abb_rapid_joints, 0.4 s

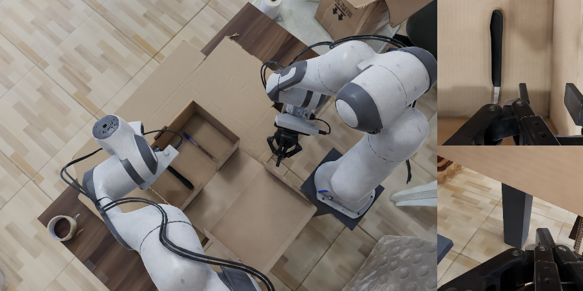R joints -3 7 -14 -162 45 111 6, 194 -204 79, -36 79 -49, 91 42 0, 0. L joints -42 7 23 -120 -8 114 -18, 466 115 209, -23 1 -97, -2 100 1, 39. Camera 180 131 1375, 16 -18 -97, -75 -66 0
T_ROB_R: MoveAbsJ [-2.8,7.5,-13.7,-162.1,45.3,110.8,6.5], vmax, fine, tool0;
T_ROB_R: g_MoveTo 0.0;
T_ROB_L: MoveAbsJ [-42.1,7.0,22.5,-119.7,-8.2,113.6,-18.0], vmax, fine, tool0;
T_ROB_L: g_MoveTo 38.7;

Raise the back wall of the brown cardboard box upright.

T_ROB_R: MoveAbsJ [-2.8,6.9,-13.3,-162.3,45.3,111.1,6.8], vmax, fine, tool0;
T_ROB_L: MoveAbsJ [-35.1,17.3,21.0,-107.2,-12.3,101.7,-10.6], vmax, fine, tool0;
T_ROB_L: g_MoveTo 38.4;
